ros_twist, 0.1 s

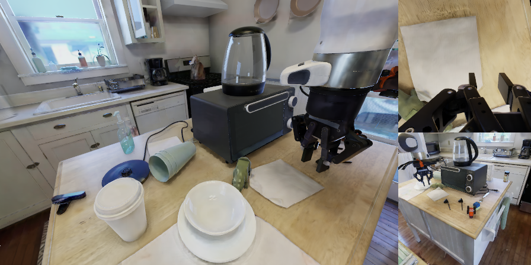R 437 56 120, -2 -4 -100, -92 40 0, 33. Camera 379 410 351, 71 -53 -47, -63 -78 -7

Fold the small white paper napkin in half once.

twist: {linear: {x: 0.007, y: 0.000, z: -0.033}, angular: {x: 0.04, y: -0.02, z: 0.17}}
gripper: {position: 0.033}
